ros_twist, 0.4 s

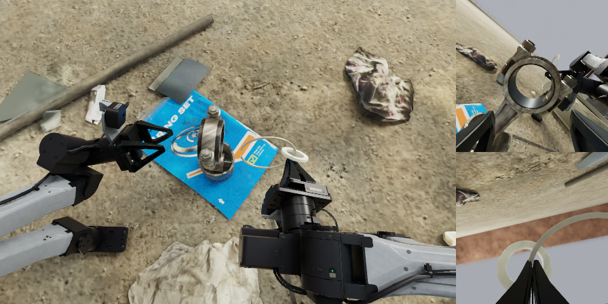R 169 -121 274, 92 -3 -39, 12 97 21, 3. L 222 149 258, 15 -98 13, -76 -3 65, 72. Camera 54 -4 717, 30 2 -95, 2 -100 -2

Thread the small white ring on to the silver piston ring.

right_twist: {linear: {x: 0.001, y: 0.000, z: -0.001}, angular: {x: -0.03, y: -0.02, z: -0.01}}
right_gripper: {position: 0.000}
left_twist: {linear: {x: -0.006, y: 0.006, z: -0.001}, angular: {x: 0.01, y: 0.01, z: -0.01}}
left_gripper: {position: 0.073}
